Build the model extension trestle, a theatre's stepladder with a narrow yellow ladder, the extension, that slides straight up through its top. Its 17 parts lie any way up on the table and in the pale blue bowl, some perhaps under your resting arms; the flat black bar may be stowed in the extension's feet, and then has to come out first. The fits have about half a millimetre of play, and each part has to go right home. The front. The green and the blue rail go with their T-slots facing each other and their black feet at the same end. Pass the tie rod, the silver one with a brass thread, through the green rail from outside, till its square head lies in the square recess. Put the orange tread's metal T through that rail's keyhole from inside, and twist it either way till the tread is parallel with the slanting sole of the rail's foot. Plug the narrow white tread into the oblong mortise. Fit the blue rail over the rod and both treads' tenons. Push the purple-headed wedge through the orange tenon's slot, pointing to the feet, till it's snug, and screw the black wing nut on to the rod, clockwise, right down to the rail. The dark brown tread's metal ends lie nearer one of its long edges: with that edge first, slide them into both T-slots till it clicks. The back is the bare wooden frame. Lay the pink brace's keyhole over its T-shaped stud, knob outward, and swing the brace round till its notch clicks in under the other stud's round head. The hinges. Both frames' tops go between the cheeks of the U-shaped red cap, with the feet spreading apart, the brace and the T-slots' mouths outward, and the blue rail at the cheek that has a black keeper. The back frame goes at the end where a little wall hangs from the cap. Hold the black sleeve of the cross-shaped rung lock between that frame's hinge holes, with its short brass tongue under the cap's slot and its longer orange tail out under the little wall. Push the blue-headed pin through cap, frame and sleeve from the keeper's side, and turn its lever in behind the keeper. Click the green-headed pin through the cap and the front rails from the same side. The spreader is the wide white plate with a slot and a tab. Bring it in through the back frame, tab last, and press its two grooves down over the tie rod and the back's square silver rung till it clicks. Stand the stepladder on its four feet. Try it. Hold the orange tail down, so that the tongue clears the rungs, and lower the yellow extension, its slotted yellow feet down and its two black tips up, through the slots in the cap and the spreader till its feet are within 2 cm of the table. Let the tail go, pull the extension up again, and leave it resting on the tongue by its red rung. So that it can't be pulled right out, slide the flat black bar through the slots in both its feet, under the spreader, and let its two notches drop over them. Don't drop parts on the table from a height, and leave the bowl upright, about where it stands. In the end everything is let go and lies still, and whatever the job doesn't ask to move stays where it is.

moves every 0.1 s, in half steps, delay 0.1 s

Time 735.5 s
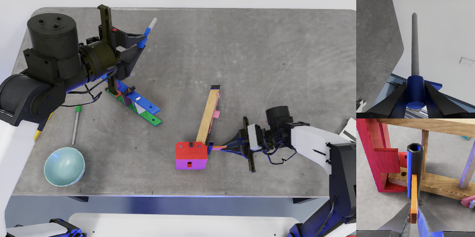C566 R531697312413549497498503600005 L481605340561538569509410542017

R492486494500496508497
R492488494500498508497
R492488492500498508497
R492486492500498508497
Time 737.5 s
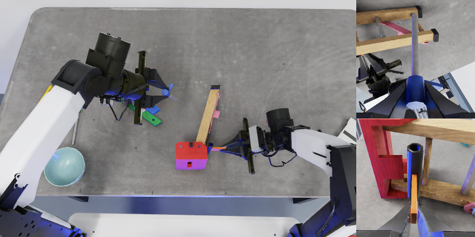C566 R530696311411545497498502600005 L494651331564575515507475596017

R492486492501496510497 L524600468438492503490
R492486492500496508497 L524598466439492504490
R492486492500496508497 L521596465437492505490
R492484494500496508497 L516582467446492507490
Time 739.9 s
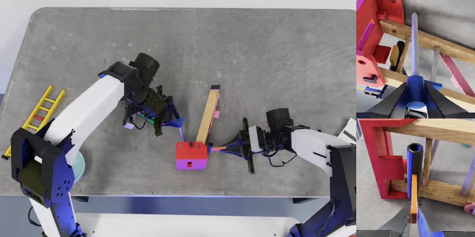C566 R530696311410544498498502600005 L500675324561577483500522598017

R492486494500496508497 L497504490494500502490
R494486493498496509497 L497504490494500502490
R493486491500496508497 L497504490492500502490
R493486491500498508497 L497504490492498502490
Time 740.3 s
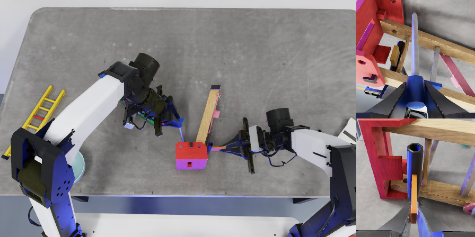C566 R530696311410545497498502600005 L500675324561577483500522598017

R492486494500498508497 L497504490494500502490
R492486494500496508497 L497504490494500502490
R494486493500496508497 L497504490494500502490
R493486491500496508497 L497504490494498502490
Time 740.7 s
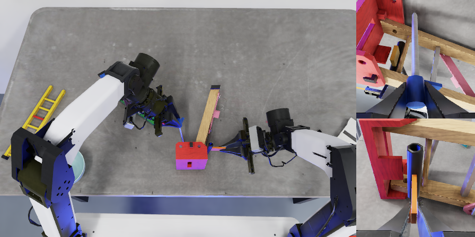C566 R530696311410545497498502600005 L500675324561577483500522598017

R494486493500498508497 L497504490494498502490
R492486494500498508497 L497506490494500502490
R492486494501498510497 L497504490494500502490
R492486494500496508497 L497504490494500502490
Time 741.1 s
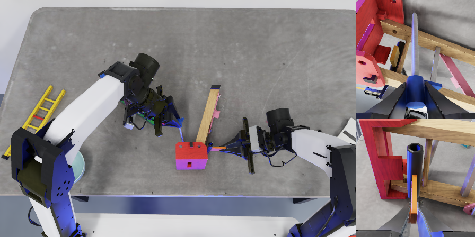C566 R530696311410544498498502600005 L500675324561577483500522598017

R493486491500496508497 L497504490492500502490
R493486491500496508497 L497504490492500502490
R493486491500498508497 L497504490494500502490
R492486492500498508497 L497504490494500502490
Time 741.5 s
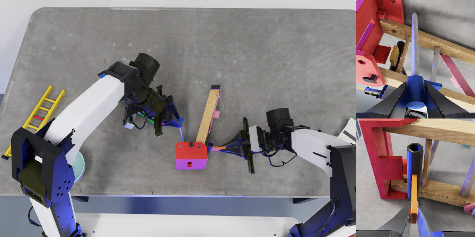C566 R530696311410545497498502600005 L500675324561577483500522598017

R492486494500496508497 L497504490494500502490
R492486494500496508497 L497504490494500502490
R494488493500496508497 L497504490494500502490
R493488491500496508497 L497504490494500502490
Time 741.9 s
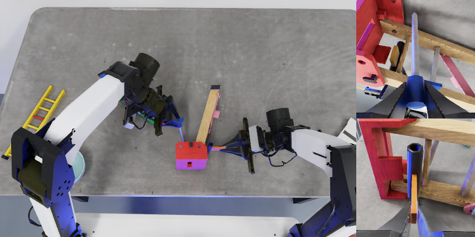C566 R530696311411545497498502600005 L500675324561577482500522598017

R494486493500498508497 L497504490494500502490
R492486494501498510497 L500502494
R492486494503498510497 L501502496
R494486493500498508497 L499502496
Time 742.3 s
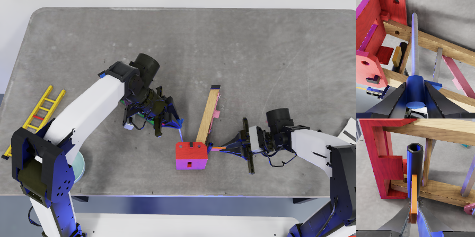C566 R530696311410544498498501600005 L500675324561577481500523597017

R494484493500496508497
R494484493500496508497
R492486494500496508497
R492486494500498508497
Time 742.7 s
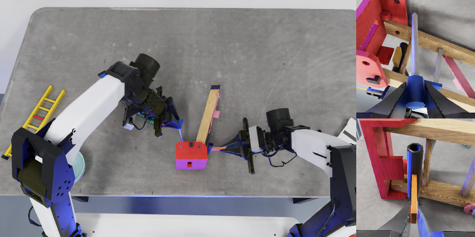C566 R530696311410545497498502600005 L500675323561577481500524597017

R492486494500498508497
R494486493500498508497
R493486491500496508497
R493486491500496508497
